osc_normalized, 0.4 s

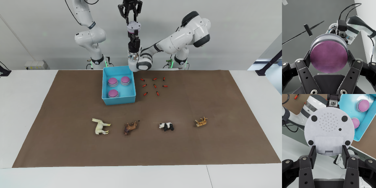R 238 -57 499, 2 2 -100, 49 -87 -1, 49. L 265 -44 477, 2 1 100, -92 -39 2, 80. Camera 1052 -27 891, -58 3 -81, 2 100 2

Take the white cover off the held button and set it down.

[0.012, 0.004, 0.096, 0.004, -0.005, -0.003, 0.31, 0.000, 0.000, -0.002, 0.000, 0.000, 0.000, 0.10]
